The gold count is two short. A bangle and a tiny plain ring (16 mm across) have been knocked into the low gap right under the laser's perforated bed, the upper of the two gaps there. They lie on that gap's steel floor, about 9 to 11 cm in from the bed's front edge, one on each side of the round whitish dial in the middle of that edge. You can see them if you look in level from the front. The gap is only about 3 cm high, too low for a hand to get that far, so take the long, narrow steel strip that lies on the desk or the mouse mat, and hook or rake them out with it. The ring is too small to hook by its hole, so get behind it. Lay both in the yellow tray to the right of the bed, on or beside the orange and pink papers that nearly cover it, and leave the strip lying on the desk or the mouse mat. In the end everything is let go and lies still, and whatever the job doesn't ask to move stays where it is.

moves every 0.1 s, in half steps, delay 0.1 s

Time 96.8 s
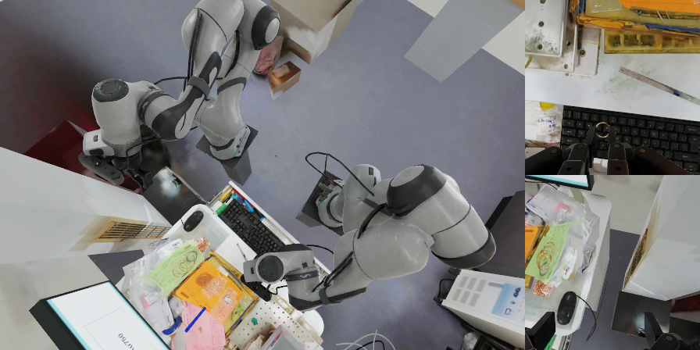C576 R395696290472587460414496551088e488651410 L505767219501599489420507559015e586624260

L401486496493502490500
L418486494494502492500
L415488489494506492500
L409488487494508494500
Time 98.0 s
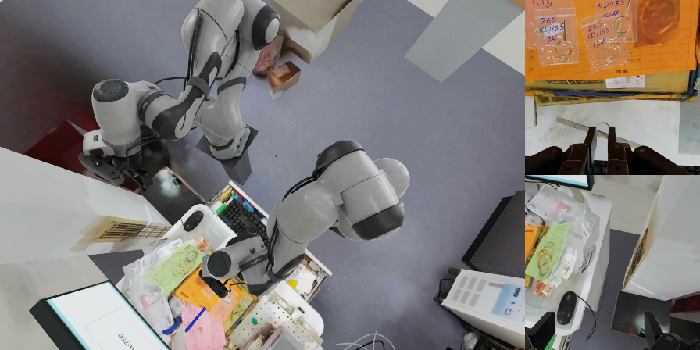C576 R395696290472587460414496551088e488651410 L471768220501599488427509568015e550629274

L396488476504522507500
L414486480503516505500
L414490478504518507500
L414492480505520509500
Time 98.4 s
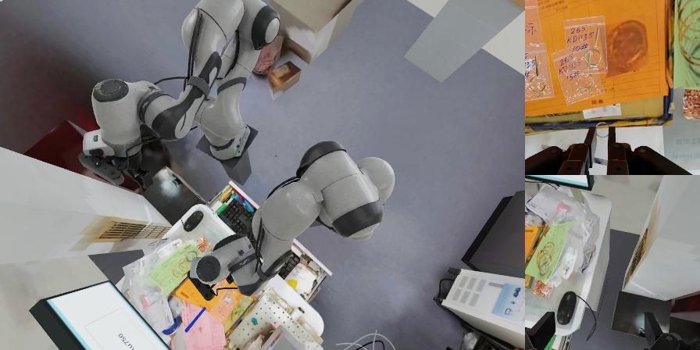C576 R395696290472587460414496551088e488651410 L458769217496599489434505575015e541634275

L414492480507522510500
L423490480505518509500
L439498483503512505500
L450504488502508504500
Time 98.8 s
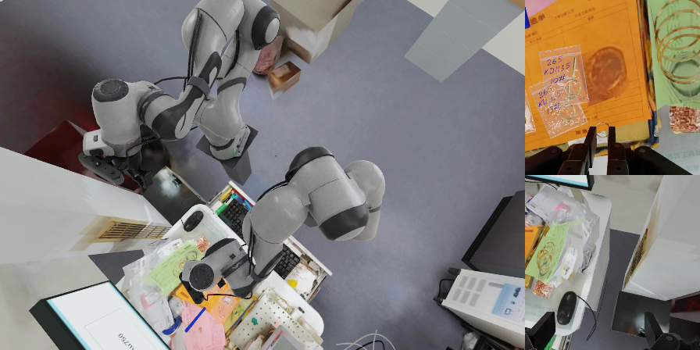C576 R395696290472587460414496551088e488651410 L451771215492599492440501580015e536637274

L459506490
L462504493
L464500492
L464496492
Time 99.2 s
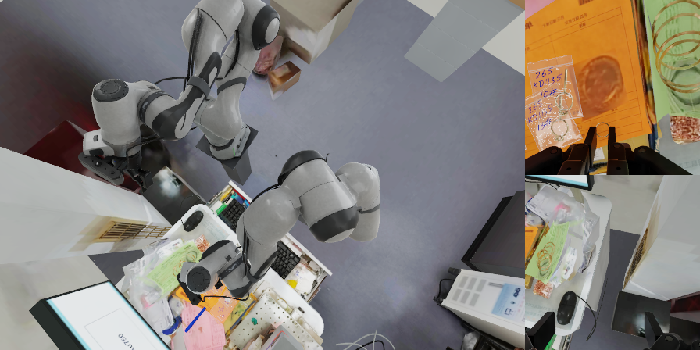C576 R395696290472587460414496551088e488651410 L448775214492599493441501581015e532640273

L467492493
L469492494
L473496496
L476496497
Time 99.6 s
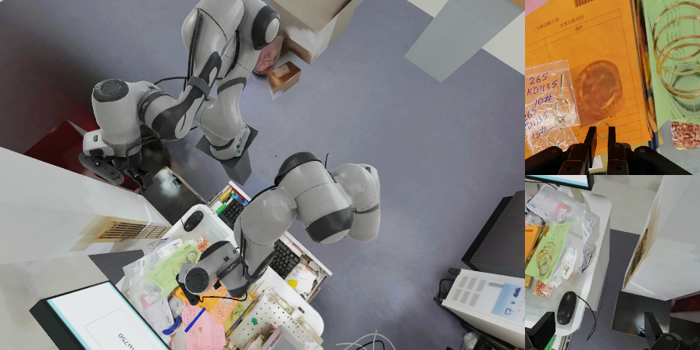C576 R395696290472587460414496551088e488651410 L447776213492599494441501581015e530641272

L477494499
L477492499
L475492500497502504511
L475492500497502504511
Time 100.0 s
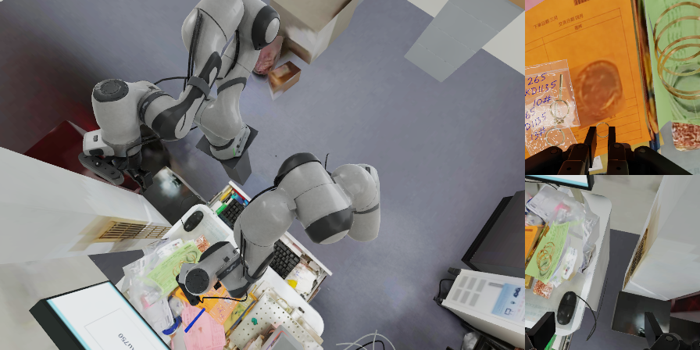C576 R395696290472587460414496551088e488651410 L447777213492599494441500581017e530642272

L476492502497502504508
L480492501
L486492499e502500492
L492492498
